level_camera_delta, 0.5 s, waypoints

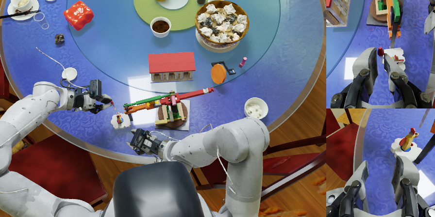R -142 1023 263, -88 31 37, 39 0 92, 40. L -221 959 391, 85 52 12, 10 6 -99, 9. Camera 1139, -1 93 36, 100 1 0

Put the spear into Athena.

R500500500500500500501 L508497492494493495491
